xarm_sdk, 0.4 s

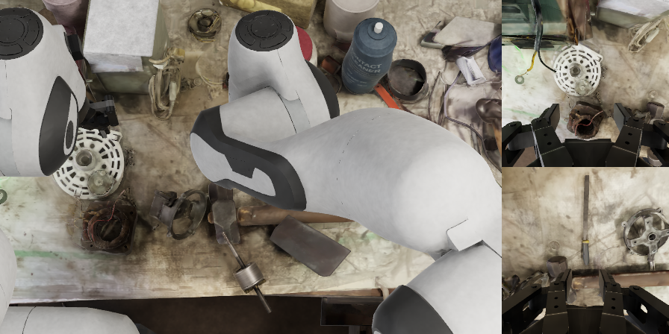R 339 5 135, -14 0 -99, 0 -100 0, 34. L 321 271 213, 0 1 -100, 29 -96 0, 64. Camera -23 -10 1244, 29 2 -96, 7 -100 0
right.set_servo_cartesian([338.9, 5.5, 135.2, -179.8, 8.1, 0.1])
right.set_gripper_position(340)
left.set_servo_cartesian([320.6, 271.0, 213.3, -179.8, -0.3, 16.9])
left.set_gripper_position(639)

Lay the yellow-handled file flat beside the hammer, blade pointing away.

finish()
